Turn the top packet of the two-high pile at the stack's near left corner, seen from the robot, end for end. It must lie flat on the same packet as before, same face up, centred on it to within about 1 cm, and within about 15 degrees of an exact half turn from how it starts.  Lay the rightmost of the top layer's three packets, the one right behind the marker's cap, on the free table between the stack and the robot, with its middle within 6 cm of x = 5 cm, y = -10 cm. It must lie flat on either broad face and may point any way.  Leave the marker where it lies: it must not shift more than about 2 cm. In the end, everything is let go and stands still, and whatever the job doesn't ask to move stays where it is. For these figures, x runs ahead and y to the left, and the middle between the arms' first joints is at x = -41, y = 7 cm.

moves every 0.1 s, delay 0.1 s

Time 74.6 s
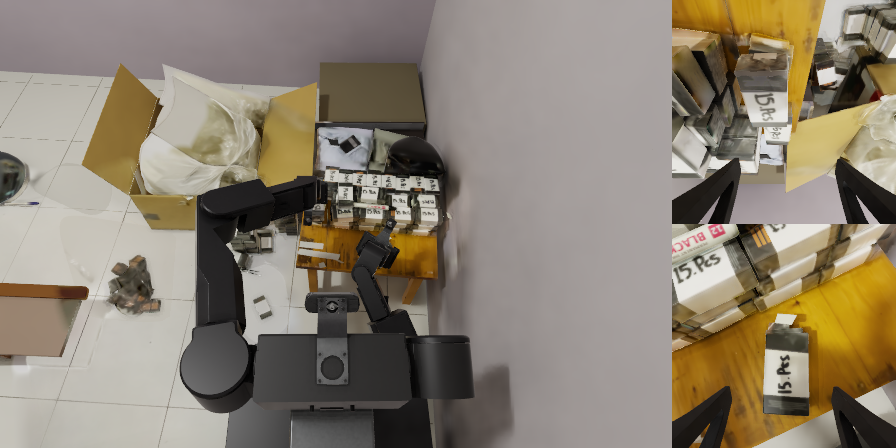C560 R537788401524580555586509450072e555780314 L481778441500591540400500502069e433696379

done
